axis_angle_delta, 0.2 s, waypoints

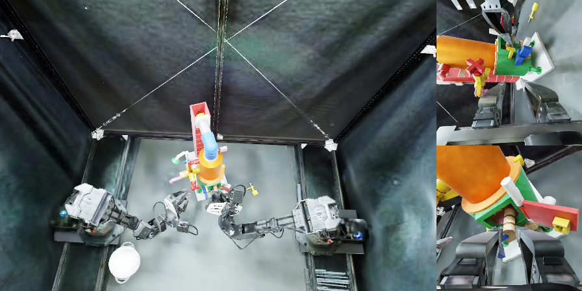R 122 -15 117, 84 33 -44, 7 -86 -51, 15. L 115 103 114, 75 -63 -19, -29 -7 -95, 32. Camera -207 7 1226, 44 -2 -90, 4 -100 4

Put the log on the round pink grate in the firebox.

right position: 1.3 0.1 -0.2; rotation: -0.31 -0.20 0.93 0.9; gripper: 0.8
left position: 0.2 0.3 0.1; rotation: 0.17 0.30 0.94 0.4; gripper: 3.2
